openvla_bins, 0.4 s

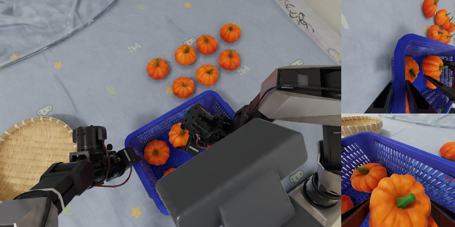R 40 72 707, -50 13 85, 36 -87 34, 78. L -102 138 652, 47 6 88, 72 -60 -35, 17. Camera 747, 0 -37 -93

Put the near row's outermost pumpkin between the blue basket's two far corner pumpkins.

128 133 139 128 128 128 98 128 128 128 128 128 128 0
